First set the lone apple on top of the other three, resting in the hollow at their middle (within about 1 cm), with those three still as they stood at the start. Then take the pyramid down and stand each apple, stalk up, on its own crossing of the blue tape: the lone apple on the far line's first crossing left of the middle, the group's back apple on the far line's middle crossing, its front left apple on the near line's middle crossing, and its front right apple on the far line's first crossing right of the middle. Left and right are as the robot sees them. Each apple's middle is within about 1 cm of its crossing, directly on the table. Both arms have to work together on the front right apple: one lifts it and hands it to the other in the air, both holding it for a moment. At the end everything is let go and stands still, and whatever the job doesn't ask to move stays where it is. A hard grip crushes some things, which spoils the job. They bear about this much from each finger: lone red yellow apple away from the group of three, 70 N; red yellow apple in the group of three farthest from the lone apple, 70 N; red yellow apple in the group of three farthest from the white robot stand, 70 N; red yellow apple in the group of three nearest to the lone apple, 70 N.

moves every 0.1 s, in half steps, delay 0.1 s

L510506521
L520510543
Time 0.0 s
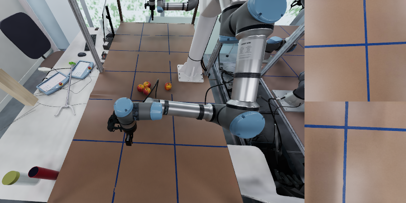C555 R497701738503600505499495600088 L472686318499600499507501600087

L535520579
L547526613500500498500
L564536647500500496500
L577542676500500494500
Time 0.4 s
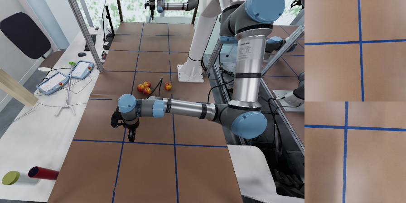C555 R497701738503600505499495600088 L476689328499600499507501600087

L586546696500500494500
L593548707501498492500
L596550713501498492500
L598550717501498492500
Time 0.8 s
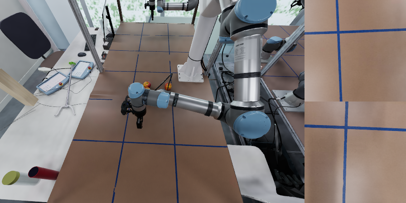C555 R497701738503600505499495600088 L486695352502600499507501600087

L600552717501498492500
L600552719501498492500
L600552719499498492500
L600552719499498490500
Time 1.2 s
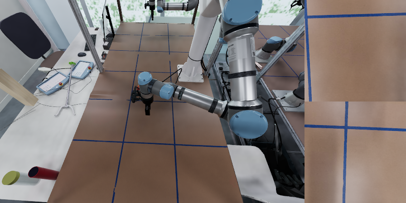C555 R497701738503600505499495600088 L498701378506600499506501600087

L600552719499498490500
L600550721501500490500
L600550721501500490500
L600550721501500492500
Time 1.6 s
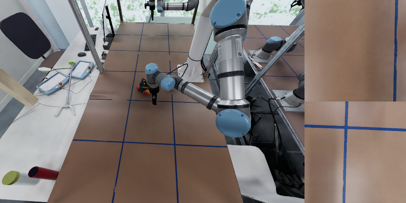C555 R497701738503600505499495600088 L509708404510599499505501600087

L600552721501498492500
L600552721501498492500
L600552719501498492500
L600550719501498492500
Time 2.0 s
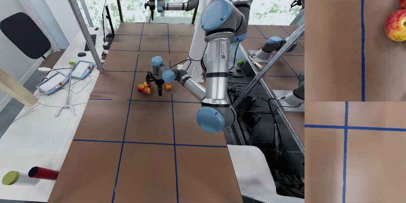C555 R497701738503600505499495600088 L521714430514599499505501600087

L593546703502500494500
L588544689500500494500
L573538659
L561532631
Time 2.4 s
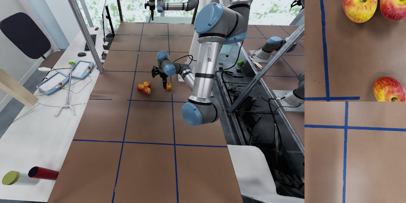C555 R497701738503600505499495600088 L532720454516599499504500600087

L546522597
L534516571
L522510544
L512506527
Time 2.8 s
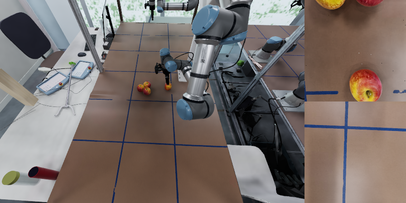C555 R497701738503600505499495600088 L537723465517599499504500600087

L507504515
L503502508
L502502504
hold
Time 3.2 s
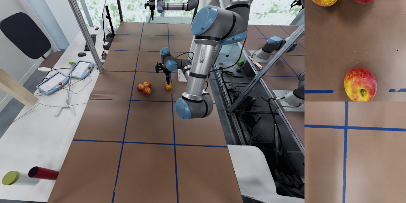C555 R497701738503600505499495600088 L538723467517599499504500600087

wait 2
L502516502
L502534502
L504564504
L506590503
L508604501
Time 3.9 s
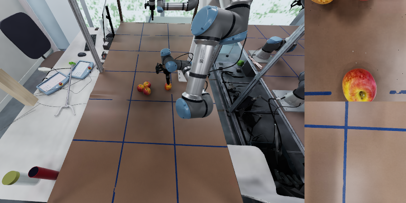C555 R497701738503600505499495600088 L538728468517599499505500600087

L508612501
L508598499
L506584498
L506562500
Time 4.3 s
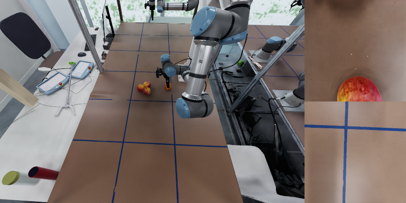C555 R497701738503600505499495600088 L539741468517599499504501600087

L504546500
L502530500
L500518500
L500510500
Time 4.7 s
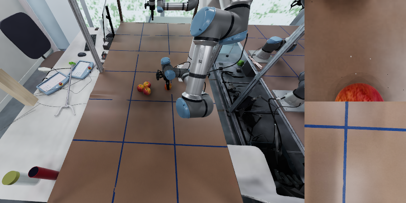C555 R497701738503600505499495600088 L540746468517599499504501600087

L500504500
L500502500502498500460
L500500500502498500460
L500500500500500500460
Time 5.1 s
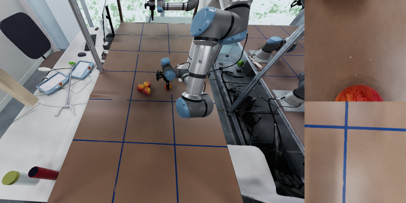C555 R497701738503600505499495600088 L539747468517599499504500600087

hold
L500500496500500498460
L500500498500500498460
L500498498500500500460
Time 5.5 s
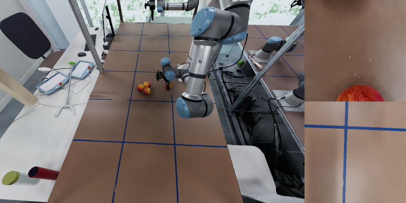C555 R497701738503600505499495600088 L540747468517598499504500600070

L498500498500500500460
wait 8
L500478500
L502458500
L496420500
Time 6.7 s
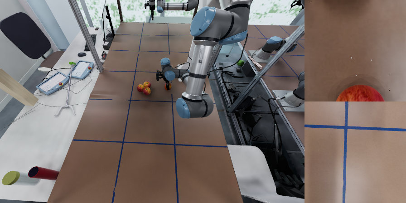C555 R497701738503600505499495600088 L539746468517599499504500600070

L490390501
L451372494
L415364489
L370384483
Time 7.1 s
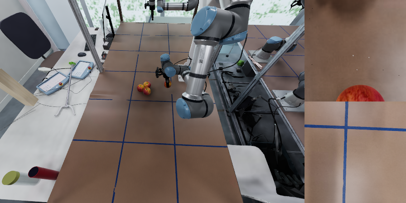C555 R497701738503600505499495600088 L536733467517599499504500600070

L340408479
L334432477
L336452477
L362466481
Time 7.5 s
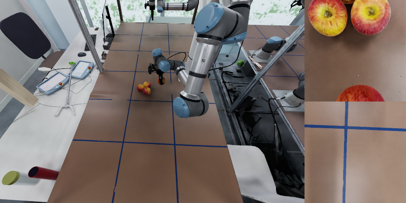C555 R497701738503600505499495600088 L517723464517599499504500600070

L386474485
L419482491
L441486495
L464492497
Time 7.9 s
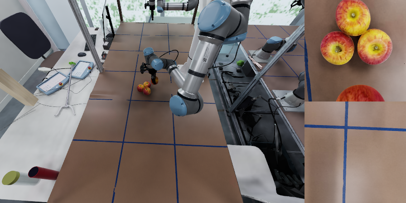C555 R497701738503600505499495600088 L504720462517599499504500600070

L480494500
L490496501
L496498502
L498498504
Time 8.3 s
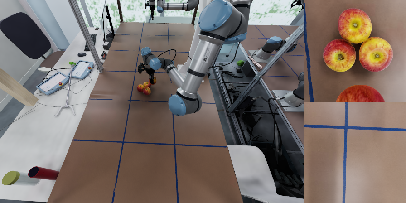C555 R497701738503600505499495600088 L501719462517599499504500600070

L500498504
L500498504
hold
hold
hold
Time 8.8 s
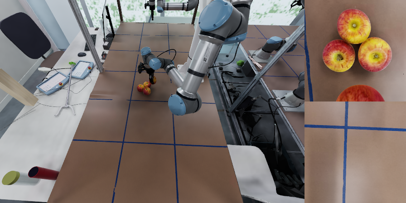C555 R497701738503600505499495600088 L501719462517598499504500600070

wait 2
L478502498
L456504498
L417510497
L387516497
L390536499
L402556498
